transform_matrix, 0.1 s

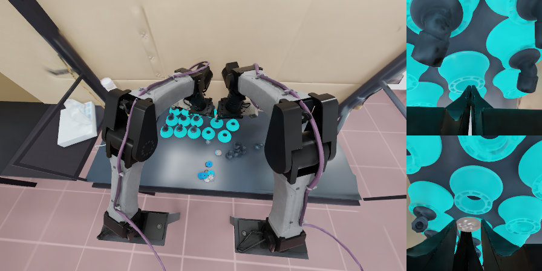R 441 -54 62, 14 7 -99, -99 0 -14, 23. L 448 -15 49, 15 -17 -97, 97 -17 18, 0. Camera 66 -19 587, 46 6 -89, 7 -100 -3
right matrix: 0.013 -0.991 0.135 0.441 -0.997 -0.003 0.071 -0.054 -0.070 -0.136 -0.988 0.062; gripper: 0.023
left matrix: 0.196 0.968 0.155 0.448 0.970 -0.169 -0.174 -0.015 -0.143 0.184 -0.972 0.049; gripper: 0.000

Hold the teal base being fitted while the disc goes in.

right matrix: 0.018 -0.995 0.099 0.442 -0.998 -0.012 0.061 -0.054 -0.060 -0.099 -0.993 0.043; gripper: 0.018
left matrix: 0.190 0.976 0.111 0.439 0.973 -0.172 -0.152 -0.010 -0.129 0.137 -0.982 0.033
